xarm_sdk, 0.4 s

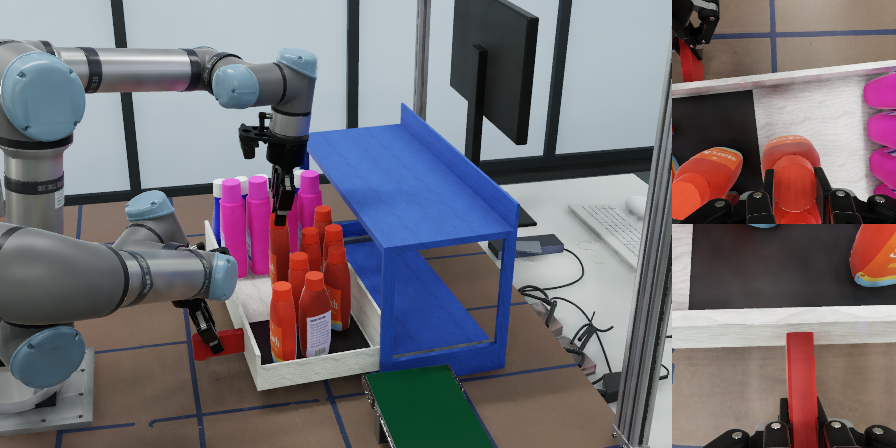R 358 355 66, 31 1 -95, 6 -100 0, 18. L 504 495 251, -14 0 -99, 3 100 0, 31. Camera 269 -1102 1005, 19 88 -43, 98 -21 0
right.set_servo_cartesian([358.2, 355.3, 66.5, 179.7, -18.3, 3.5])
right.set_gripper_position(170)
left.set_servo_cartesian([504.3, 494.9, 251.0, 180.0, -7.8, 178.4])
left.set_gripper_position(306)

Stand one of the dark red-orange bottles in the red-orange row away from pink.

right.set_servo_cartesian([357.9, 356.2, 70.4, 180.1, -18.6, 3.3])
right.set_gripper_position(1)
left.set_servo_cartesian([517.4, 495.0, 221.2, 179.9, -7.8, 178.4])
left.set_gripper_position(0)
